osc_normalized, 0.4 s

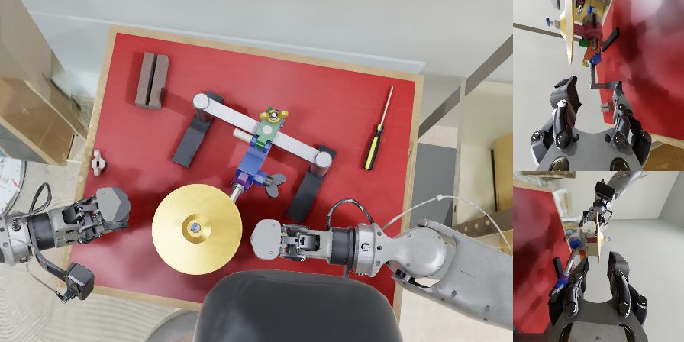R 247 35 214, -6 100 -1, 0 1 100, 35. L 263 255 168, 38 -87 -31, -37 16 -92, 60. Camera 179 26 1255, 16 2 -99, 13 -99 0

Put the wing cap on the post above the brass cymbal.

[0.000, 0.000, 0.000, 0.000, 0.000, 0.000, 0.40, 0.107, 0.104, -0.118, 0.225, 0.307, 0.274, 0.01]
